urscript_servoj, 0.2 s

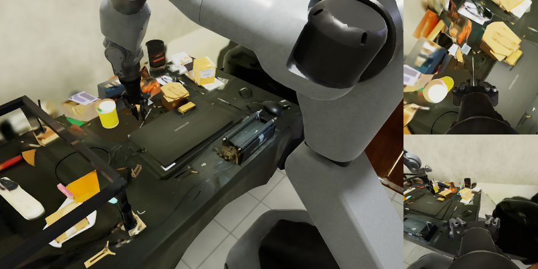R joints -116 73 70 136 24 -33 -37, 304 -324 163, 80 22 -56, 25 -97 -1, 90. L joints 138 76 -54 -66 -97 29 28, 580 174 31, 5 -9 -99, -86 -52 0, 21. Camera -128 607 703, 50 -53 -68, -73 -69 0
servoj([-2.0210, 1.2725, 1.2287, 2.3792, 0.4251, -0.5721, -0.6425]) # right
rq_move(0) # right
servoj([2.4039, 1.3187, -0.9344, -1.1581, -1.6992, 0.5074, 0.4826]) # left
rq_move(194) # left

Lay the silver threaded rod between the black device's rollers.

servoj([2.4192, 1.3220, -0.9345, -1.1488, -1.6999, 0.5031, 0.4760]) # left
rq_move(196) # left
